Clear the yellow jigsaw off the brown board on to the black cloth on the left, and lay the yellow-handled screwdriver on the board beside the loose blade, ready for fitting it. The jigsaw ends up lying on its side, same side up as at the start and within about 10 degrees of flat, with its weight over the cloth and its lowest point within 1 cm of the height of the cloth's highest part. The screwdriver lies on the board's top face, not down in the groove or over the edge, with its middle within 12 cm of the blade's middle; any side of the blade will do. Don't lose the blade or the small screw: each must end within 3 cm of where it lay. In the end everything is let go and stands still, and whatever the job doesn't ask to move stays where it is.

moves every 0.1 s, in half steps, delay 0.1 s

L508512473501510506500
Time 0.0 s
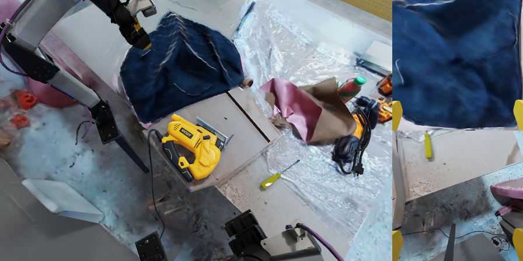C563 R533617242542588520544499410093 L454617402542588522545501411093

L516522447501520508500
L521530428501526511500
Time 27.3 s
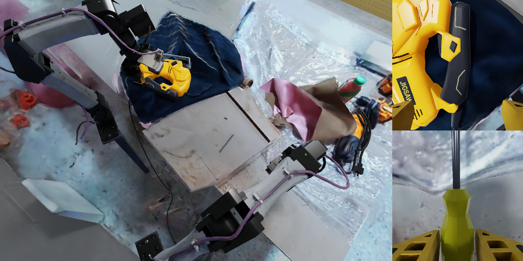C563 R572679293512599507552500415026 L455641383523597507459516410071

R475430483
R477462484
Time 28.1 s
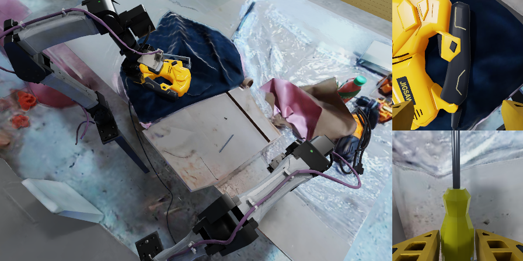C563 R570669291511599507552500415026 L455641383523597507459516410071

R502490501
hold
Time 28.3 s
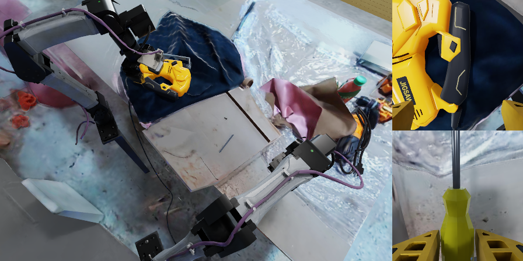C563 R569667291512599508552500415026 L455641383523597507459516410071

R502506501
R502506501
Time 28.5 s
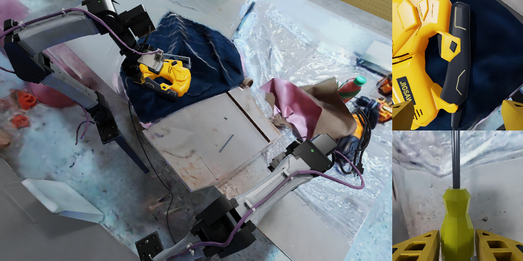C563 R569666291513599508552500415026 L455641383523597507459516410071

R502506501
R502506501
R502506501
R502508501
R502508501
R500508500
R500508500
R500508500
R500508500
R500508500
R500508500
R500508500
R473506512
R446506524500498500490
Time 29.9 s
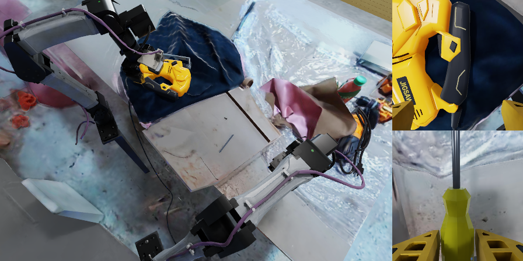C563 R569666291513599508552500415026 L455641383523597507459516410071

R421500532500496500490
R447472532506498492490
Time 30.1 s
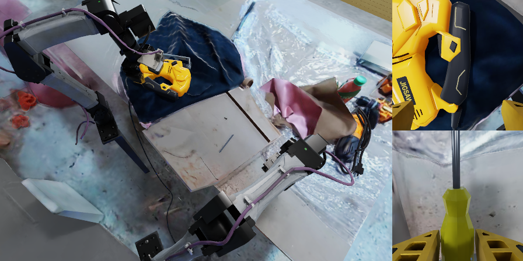C563 R563672292506600504554500416026 L455641383523597507459516410071

R459450536512500484490
R460452532512504484490
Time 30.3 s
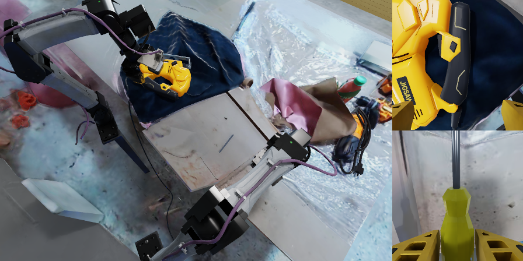C563 R556672295505600503557500418026 L455641383523597507459516410071

R441464530508504486490
R456470527507504488490
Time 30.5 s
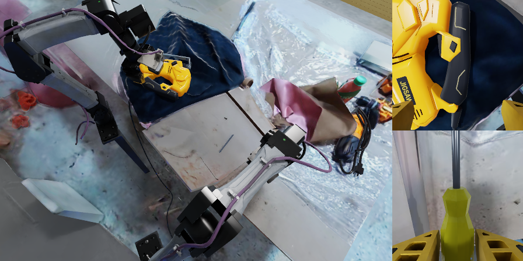C563 R553670296507600505557500418026 L455641383523597507459516410071

R452472531509502489490
R451472530509504489490
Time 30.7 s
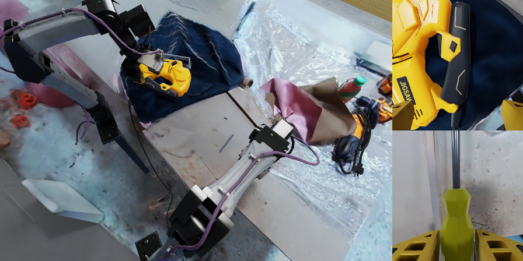C563 R546669300507600505559500419026 L455641383523597507459516410071

R439472529507504491490
R455470525507502491490
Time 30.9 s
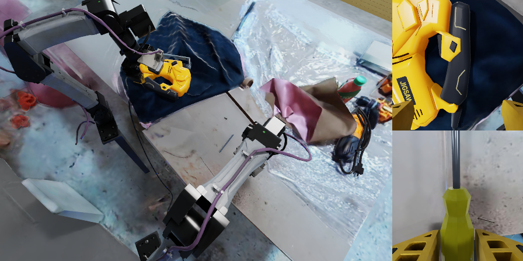C563 R541669302507600504559499419026 L455641383523597507459516410071

R452470528510502490490
R451472527507504491490
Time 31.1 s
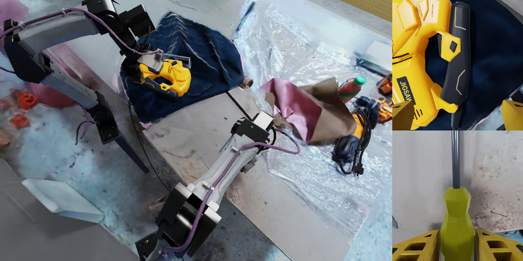C563 R536669304507600504561499421026 L455641383523597507459516410071

R438474527507504491490
R451472527509504492490
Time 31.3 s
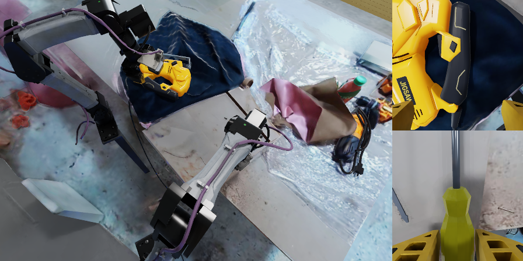C563 R531668306508600505561499421026 L455641383523597507459516410072

R447474525508504493490
R449474526509506492490
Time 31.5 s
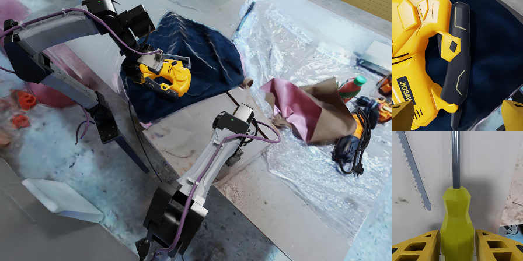C563 R524668309508600505563499423026 L455641383523597507459516410072

R438476527508504493490
R450476522508504493490
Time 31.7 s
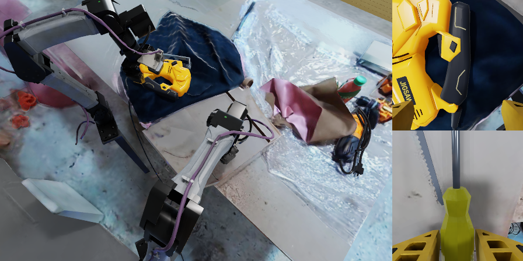C563 R522668311508600505563499422026 L455641383523597507459516410072

R449478523508504493490
R450482522508504493490
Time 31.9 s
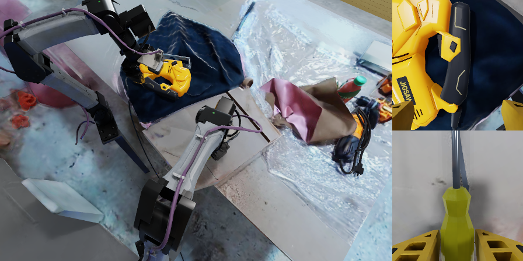C563 R514668314508600505565499424026 L455641383523597507459516410072

R451484520508504493490
R457498519508504493490
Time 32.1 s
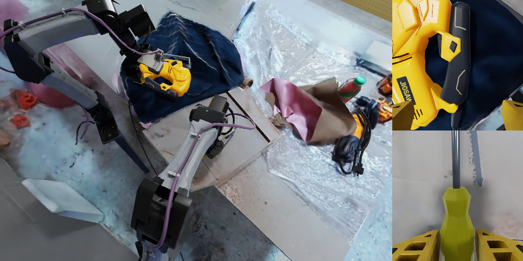C563 R509668316509600505565498424026 L455641383523597507459516410072

R474506513508506493490
R491510508508508493490
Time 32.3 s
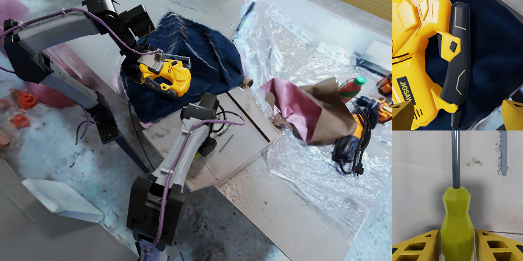C563 R504669317508600505566498425026 L455641383523597507459516410072

R505508507511508493490
R509506507511508493490
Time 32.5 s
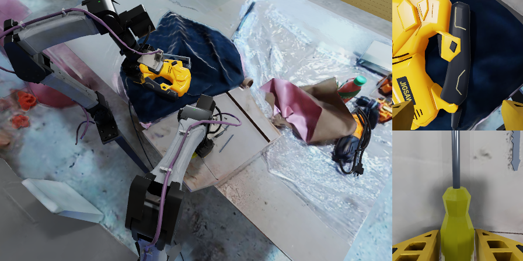C563 R503672317508600504566497425026 L455641383523597507459516410072

R509504507511506493490
R509500507511504493490
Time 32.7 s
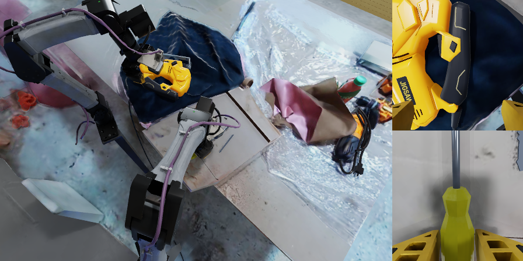C563 R503674317509600504565498424026 L455641383523597507459516410072

R509502507511504493490
R509502505508504493490
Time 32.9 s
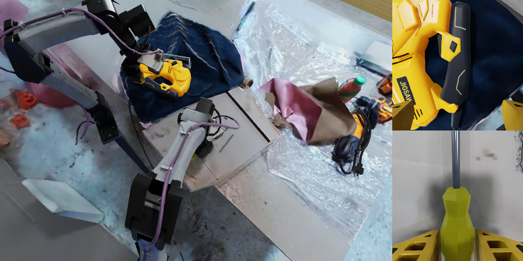C563 R503675317509599505565498424026 L455641383523597507459516410072

R509502505508504493490
R508498503508504493490
